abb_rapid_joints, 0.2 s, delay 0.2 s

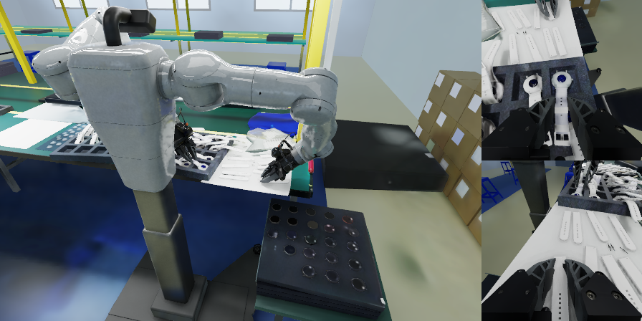R joints -155 -4 108 -85 33 -45 61, 175 -363 2, -11 73 -67, 99 15 0, 19. L joints 158 79 -123 -124 -83 6 5, 200 -58 35, -10 -49 -87, -98 21 -1, 19. Camera -600 -436 612, 81 17 -56, 21 -98 0
T_ROB_R: MoveAbsJ [-154.8,-4.0,107.6,-84.8,33.3,-45.4,61.3], vmax, fine, tool0;
T_ROB_R: g_MoveTo 18.9;
T_ROB_L: MoveAbsJ [158.2,79.4,-123.3,-124.4,-82.8,5.9,5.1], vmax, fine, tool0;
T_ROB_L: g_MoveTo 19.2;

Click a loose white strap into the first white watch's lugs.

T_ROB_R: MoveAbsJ [-154.4,-12.0,116.2,-90.2,30.8,-38.2,68.9], vmax, fine, tool0;
T_ROB_R: g_MoveTo 0.0;
T_ROB_L: MoveAbsJ [157.4,72.8,-120.5,-127.2,-78.6,-0.8,4.5], vmax, fine, tool0;
T_ROB_L: g_MoveTo 0.0;
